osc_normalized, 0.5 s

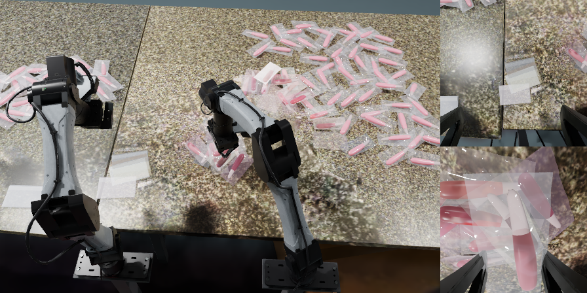R 366 -26 84, -2 1 -100, -92 -40 1, 55. L 278 312 305, 46 1 -89, 2 -100 0, 98. Camera -357 -56 1102, 58 3 -81, 5 -100 0

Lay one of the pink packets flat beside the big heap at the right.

[-0.003, -0.010, 0.084, 0.000, -0.003, 0.013, 0.00, 0.000, 0.000, 0.000, 0.000, 0.000, 0.000, -1.00]
